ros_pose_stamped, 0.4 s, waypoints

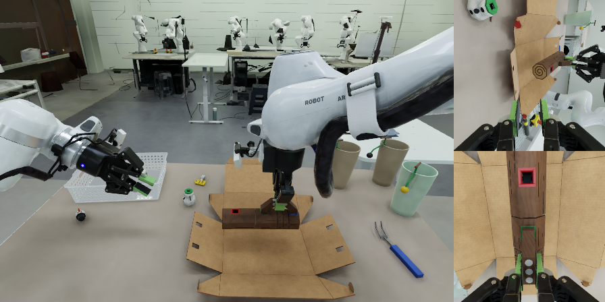R 387 -129 142, 1 0 -100, 100 2 1, 16. L 408 197 166, -2 -87 -50, 1 -50 87, 30. Camera -99 -21 540, 88 4 -47, 5 -100 1
right_pose: {position: {x: 0.3874, y: -0.1288, z: 0.1420}, orientation: {x: 0.702, y: 0.713, z: 0.003, w: 0.002}}
right_gripper: {position: 0.0164}
left_pose: {position: {x: 0.4082, y: 0.1971, z: 0.1656}, orientation: {x: 0.866, y: 0.001, z: -0.011, w: 0.501}}
left_gripper: {position: 0.0303}

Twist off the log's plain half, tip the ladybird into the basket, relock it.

right_pose: {position: {x: 0.3835, y: -0.1480, z: 0.0897}, orientation: {x: 0.697, y: 0.717, z: 0.011, w: -0.001}}
right_gripper: {position: 0.0001}
left_pose: {position: {x: 0.3898, y: 0.1483, z: 0.1219}, orientation: {x: 0.967, y: 0.007, z: -0.005, w: 0.253}}
left_gripper: {position: 0.0001}
